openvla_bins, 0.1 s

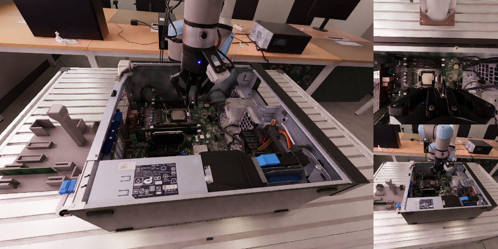R 14 -77 477, -7 68 73, 99 -4 14, 25. Camera 389, 7 -67 -73

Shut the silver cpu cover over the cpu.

121 131 130 128 128 128 72
